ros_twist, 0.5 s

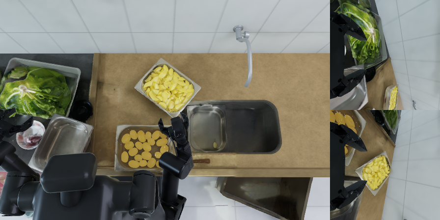R 373 -330 405, 77 23 -59, 29 -96 1, 103. L 385 435 419, 76 -32 -57, -41 -91 -4, 103. Camera 89 -307 1548, 26 0 -96, 0 -100 0

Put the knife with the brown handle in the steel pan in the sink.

right_twist: {linear: {x: -0.082, y: -0.060, z: -0.041}, angular: {x: -0.20, y: 0.14, z: 0.42}}
right_gripper: {position: 0.085}
left_twist: {linear: {x: 0.000, y: 0.000, z: 0.000}, angular: {x: 0.00, y: 0.00, z: 0.00}}
left_gripper: {position: 0.103}
